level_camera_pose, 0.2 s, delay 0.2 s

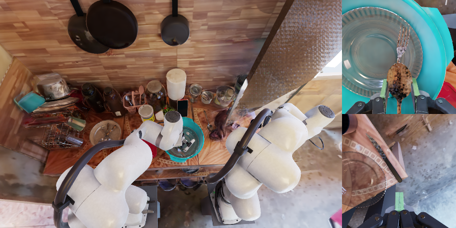R 639 998 375, 0 100 0, 88 0 -47, 0. L 1 1035 385, 3 100 1, -62 3 -79, 38. Camera 1210, -2 87 49, 100 2 0
R660749344500600500588500453000 L500759346503600501438503421038

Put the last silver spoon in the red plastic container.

L481758351503600508475508403000
